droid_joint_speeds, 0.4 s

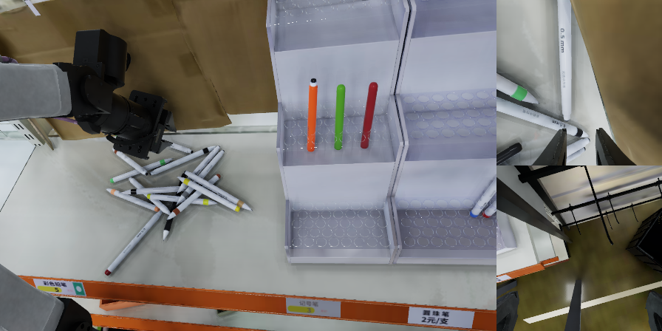R joints -13 75 91 -80 -6 -10, 275 -353 302, 45 1 -89, -1 -100 -2, 90. L joints 16 96 52 -20 9 -73, 364 386 59, 46 -3 -89, 89 -5 46, 20. Camera 57 6 550, 47 35 -81, 37 -91 -18

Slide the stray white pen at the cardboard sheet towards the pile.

[0.00, 0.00, 0.00, 0.00, 0.00, 0.00, 0.00, -0.13, 0.05, -0.01, 0.07, -0.30, -0.12, 0.79]
